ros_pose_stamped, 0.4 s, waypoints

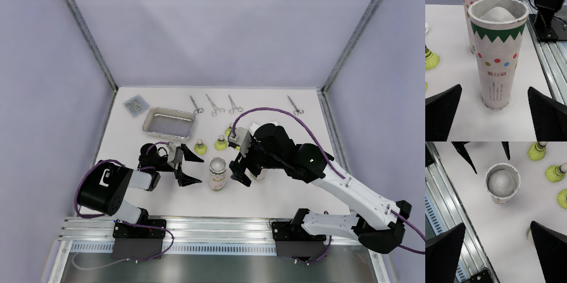R 153 -58 278, 31 70 -65, 91 -41 -1, 84. L 198 76 139, -4 -100 -1, -100 4 2, 82. Camera -171 16 963, 52 1 -86, 1 -100 -1
right_pose: {position: {x: 0.1528, y: -0.0577, z: 0.2785}, orientation: {x: -0.764, y: -0.490, z: -0.350, w: 0.232}}
right_gripper: {position: 0.0837}
left_pose: {position: {x: 0.1979, y: 0.0761, z: 0.1386}, orientation: {x: 0.498, y: -0.506, z: 0.482, w: 0.514}}
left_gripper: {position: 0.0822}

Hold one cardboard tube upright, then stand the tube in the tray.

right_pose: {position: {x: 0.1605, y: -0.0464, z: 0.2747}, orientation: {x: -0.767, y: -0.487, z: -0.349, w: 0.228}}
left_pose: {position: {x: 0.2018, y: 0.0626, z: 0.1377}, orientation: {x: 0.502, y: -0.500, z: 0.494, w: 0.504}}
left_gripper: {position: 0.0835}
